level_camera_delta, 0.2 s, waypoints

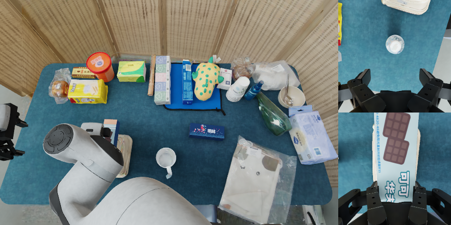R -242 714 91, 0 100 0, 100 0 -3, 46. L -476 581 136, 0 100 0, 17 0 -99, 85. Camera 845, 0 93 37, 100 0 0

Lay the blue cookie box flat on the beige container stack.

R501522499500504500460 L499499503500501500499
